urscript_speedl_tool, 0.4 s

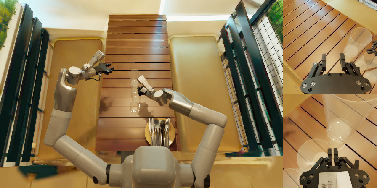R -3 1043 477, -52 65 55, 72 0 69, 4. L -187 866 547, 61 54 57, 68 0 -73, 29. Camera 1231, 1 92 39, 100 -1 0

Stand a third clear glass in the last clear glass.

speedl(in_tool([0.039, 0.037, -0.102, 0.00, 0.05, -0.01]), a=5) # right
rq_move(255) # right
speedl(in_tool([0.000, 0.000, 0.000, 0.00, 0.00, 0.00]), a=5) # left
rq_move(145) # left
